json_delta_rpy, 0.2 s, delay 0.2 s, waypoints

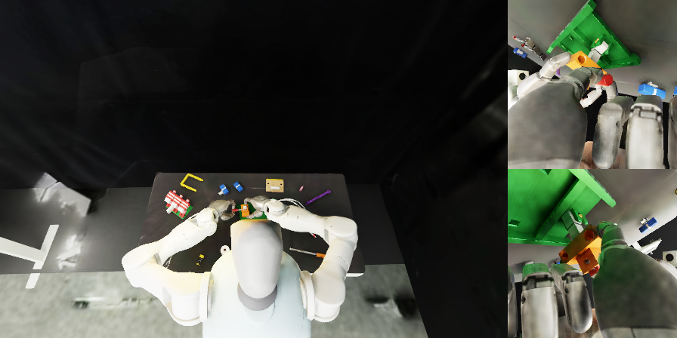R 461 26 72, -6 49 -87, -99 -12 0, 62, tips -44 -60 206, -42 -134 205, -18 -76 102, 2 -78 94, 20 -85 82. L 453 105 95, 8 -50 -86, 99 15 0, 11, tips -41 90 191, -42 109 193, -20 77 100, 0 79 94, 18 86 83. Camera -91 25 1366, 54 -2 -84, -2 -100 1

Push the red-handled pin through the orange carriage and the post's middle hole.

{"right": {"position": {"x": -0.4, "y": 0.2, "z": 0.6}, "rotation": {"roll": 0.8, "pitch": 0.3, "yaw": -0.5}, "grip": 0.19, "index": {"index_x": 0.0, "index_y": 0.1, "index_z": 0.0}}, "left": {"position": {"x": 0.8, "y": -6.4, "z": 0.0}, "rotation": {"roll": 0.1, "pitch": -0.1, "yaw": 0.0}, "grip": 0.00, "thumb": {"thumb_x": 0.0, "thumb_y": -0.1, "thumb_z": 0.0}}}
